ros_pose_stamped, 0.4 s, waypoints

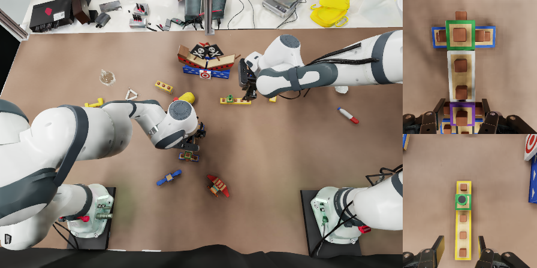R 504 -171 87, 0 26 -97, 100 -2 0, 50. L 295 86 54, 8 -1 -100, 16 99 0, 54. Camera 10 0 946, 31 4 -95, 1 -100 -4
right_pose: {position: {x: 0.5041, y: -0.1708, z: 0.0870}, orientation: {x: -0.710, y: -0.692, z: -0.092, w: 0.092}}
right_gripper: {position: 0.0500}
left_pose: {position: {x: 0.2946, y: 0.0863, z: 0.0541}, orientation: {x: 0.083, y: 0.996, z: -0.002, w: 0.038}}
left_gripper: {position: 0.0538}

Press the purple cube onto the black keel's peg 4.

right_gripper: {position: 0.0504}
left_pose: {position: {x: 0.2929, y: 0.0880, z: 0.0376}, orientation: {x: 0.081, y: 0.996, z: 0.003, w: 0.033}}
left_gripper: {position: 0.0139}
